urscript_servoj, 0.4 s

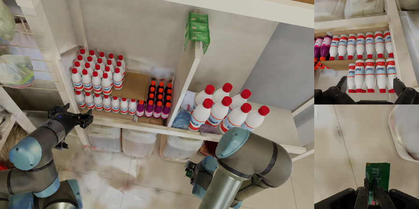R joints 82 -41 138 -188 -90 94, 394 -301 214, 3 0 -100, 98 -19 3, 9. L joints -61 -33 -151 -31 66 17, 373 310 728, 84 1 -54, -1 100 0, 87. Camera 18 2 1469, 54 2 -84, 25 -96 13
servoj([1.4328, -0.7215, 2.4008, -3.2772, -1.5763, 1.6366]) # right
rq_move(228) # right
servoj([-1.0648, -0.5840, -2.6429, -0.5490, 1.1514, 0.2956]) # left
rq_move(1) # left

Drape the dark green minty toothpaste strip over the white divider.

servoj([1.5594, -1.1932, 2.4908, -2.9361, -1.5714, 1.5667]) # right
rq_move(255) # right
